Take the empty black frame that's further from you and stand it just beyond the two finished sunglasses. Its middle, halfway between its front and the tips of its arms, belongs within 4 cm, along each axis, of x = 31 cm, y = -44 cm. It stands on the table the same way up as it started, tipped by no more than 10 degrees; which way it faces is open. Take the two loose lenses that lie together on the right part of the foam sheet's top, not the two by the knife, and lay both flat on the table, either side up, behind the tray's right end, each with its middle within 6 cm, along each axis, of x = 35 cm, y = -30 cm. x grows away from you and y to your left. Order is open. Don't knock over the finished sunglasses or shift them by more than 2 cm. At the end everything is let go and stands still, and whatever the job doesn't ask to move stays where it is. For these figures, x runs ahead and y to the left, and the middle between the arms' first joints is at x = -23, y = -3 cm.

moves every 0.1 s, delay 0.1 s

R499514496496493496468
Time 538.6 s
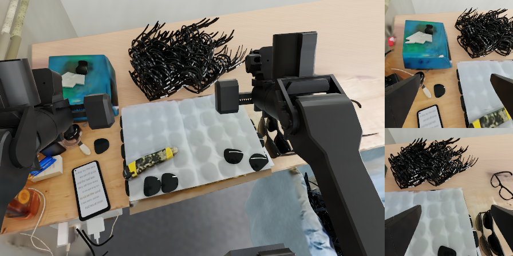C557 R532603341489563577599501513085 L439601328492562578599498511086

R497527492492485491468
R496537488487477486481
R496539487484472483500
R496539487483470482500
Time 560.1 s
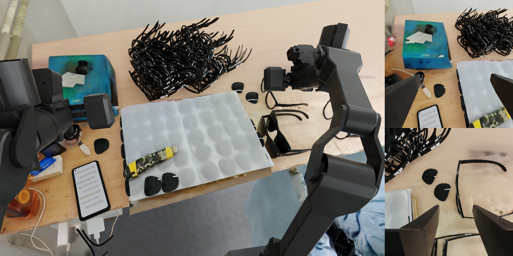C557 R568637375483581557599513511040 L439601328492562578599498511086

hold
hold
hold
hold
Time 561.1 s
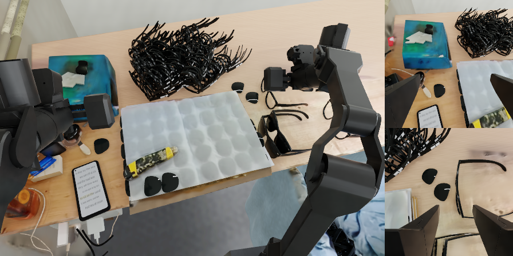C557 R568638375483581557599513511040 L439601328492562578599498511086

done
